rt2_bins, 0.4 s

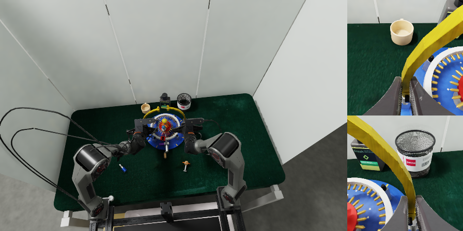R 398 -138 122, 91 3 -42, 2 -100 -4, 8. L 395 95 121, 82 -3 -57, -1 -100 3, 8. Camera -141 -42 1051, 53 -3 -85, -8 -100 -1

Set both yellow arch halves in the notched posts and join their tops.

0 128 128 124 127 125 128 255 127 127 124 128 126 127 255
